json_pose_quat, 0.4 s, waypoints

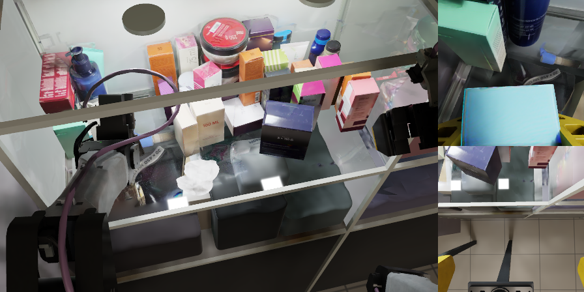R 194 -274 313, 48 -1 -88, -2 -100 0, 94. L 413 216 117, 65 23 -72, 30 -95 -3, 49. Camera -101 97 820, 55 -12 -83, -22 -98 0
{"right": {"position": [0.194, -0.274, 0.313], "rotation": [0.002, 0.969, -0.008, 0.249], "gripper": 0.094}, "left": {"position": [0.413, 0.216, 0.117], "rotation": [0.072, -0.918, -0.136, -0.365], "gripper": 0.049}}

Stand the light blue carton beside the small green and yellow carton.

{"left": {"position": [0.357, 0.195, 0.118], "rotation": [0.059, -0.911, -0.146, -0.381], "gripper": 0.043}}
